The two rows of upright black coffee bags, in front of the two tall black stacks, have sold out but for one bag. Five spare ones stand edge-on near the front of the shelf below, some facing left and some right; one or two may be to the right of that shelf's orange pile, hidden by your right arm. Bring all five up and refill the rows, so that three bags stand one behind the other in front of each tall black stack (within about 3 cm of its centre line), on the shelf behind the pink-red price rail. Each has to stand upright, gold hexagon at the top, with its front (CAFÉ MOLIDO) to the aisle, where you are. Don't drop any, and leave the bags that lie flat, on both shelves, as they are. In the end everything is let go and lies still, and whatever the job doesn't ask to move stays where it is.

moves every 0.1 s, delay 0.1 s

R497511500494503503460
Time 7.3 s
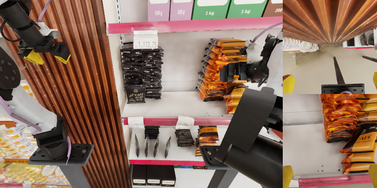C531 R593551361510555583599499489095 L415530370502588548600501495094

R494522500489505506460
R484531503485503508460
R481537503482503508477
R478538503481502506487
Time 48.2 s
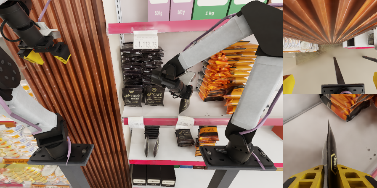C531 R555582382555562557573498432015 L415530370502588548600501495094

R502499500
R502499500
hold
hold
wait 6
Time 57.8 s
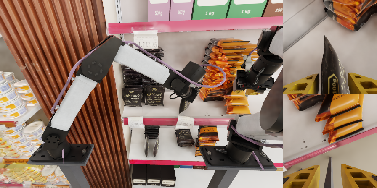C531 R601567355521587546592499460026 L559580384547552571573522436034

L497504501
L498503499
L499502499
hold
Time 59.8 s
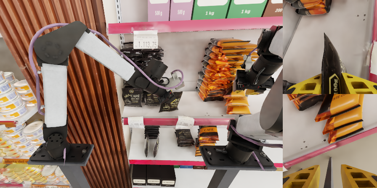C531 R601567355521587546592499460026 L536580377574557536521531407019

L455480488493529491490
L462483497496523490490
L470484503499517490490
L486489505502512492490
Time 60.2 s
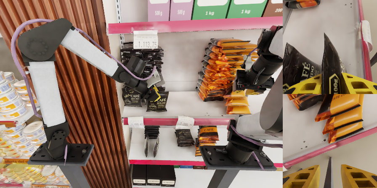C531 R601567355521587546592499460026 L519580380581557517506520402019

L494494505503508494490
L500498502502506496490
L502503499501505497490
L503502498501504498490
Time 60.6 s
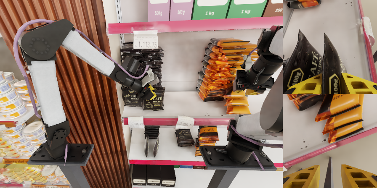C531 R601567355521587546592499460026 L516581383583554513503520402019

L502501497501503499490
L501501497501503499490
L501501496500503499490
L501501496500503499490
L501501496500503499490
L500501496
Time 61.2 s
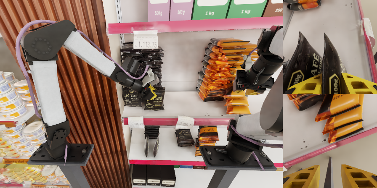C531 R601567355521587546592499460026 L516581384584553513502520402018

L500501497
L500501497
L500501497
L500501498
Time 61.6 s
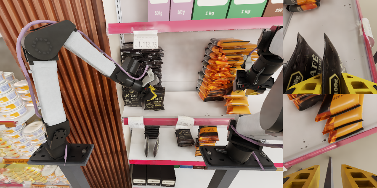C531 R601567355521587546592499460026 L517581383584553512501521402018

L500501498
hold
hold
L500499499
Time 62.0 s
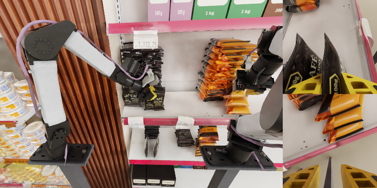C531 R601567355521587546592499460026 L517581383584553511500521402018

L499497499
L499498499
L499498499
L499498499
L499497499
L499497500
L499498500
L499498500
L499498500
L499498500
L499498500
L500498500
L500498500
L500498501
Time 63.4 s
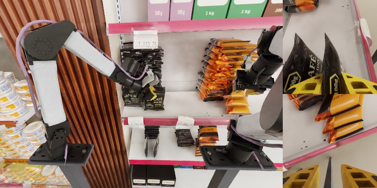C531 R601567355521587546592499460026 L516581383584553510499520402018

L500498501
L500498502
L501498502
L501498502
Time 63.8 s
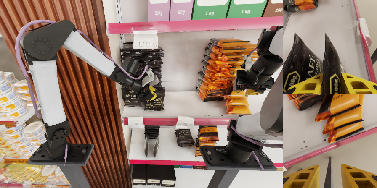C531 R601567355521587546592499460026 L516581382584553510499519402018

L501498502
L501498502
L501498502
L501498502
L501498502
L501498502
L501498502
L501498502
L501498502502500500514
L501498502502500500508
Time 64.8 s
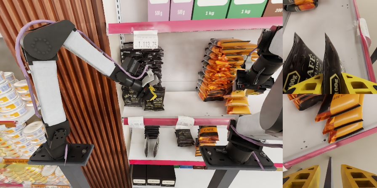C531 R601567355521587546592499460026 L516581382584553510500519402018

L501498502502500500506
L501498501
L502497500
L502497500
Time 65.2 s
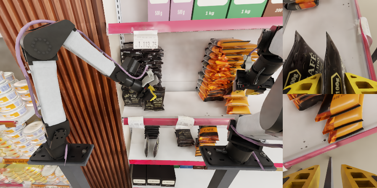C531 R601567355521587546592499460026 L516581383583554511500519402026

L502497500
L500489501502500497500
L498481501503499496500
L494470501504497493500
L490462502504496492500
L484459501502489491500
L479461500499483490500
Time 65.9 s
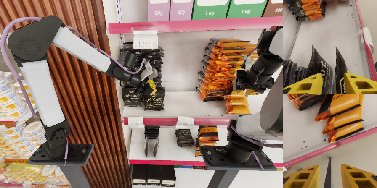C531 R601567355521587546592499460026 L515570384587547516504526403026

L486487473493483494500
L496510450489485498500
L509540436484488505500
L515557437482487510500
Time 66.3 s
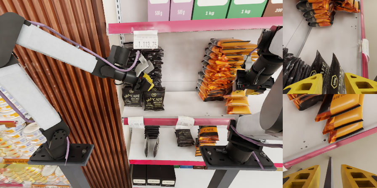C531 R601567355521587546592499460026 L512563373587542525517523404026

L513570456483481514500
L511580467484477517500
L505590478486473519500
L501592483489471519500
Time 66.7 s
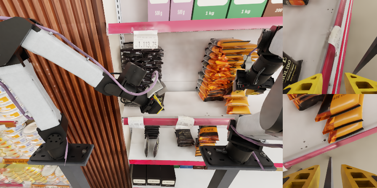C531 R601567355521587546592499460026 L519582354577559525523511403026

L498588489494469516500
L499583493498467512500
L498579500502466508500
L495579505504465505500
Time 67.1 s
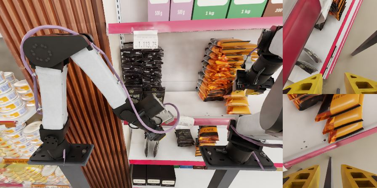C531 R601567355521587546592499460026 L520612347554576536542512410026

L488578512507463502500
L484578516509462499500
L479575525510460495500
L475573534511459492500
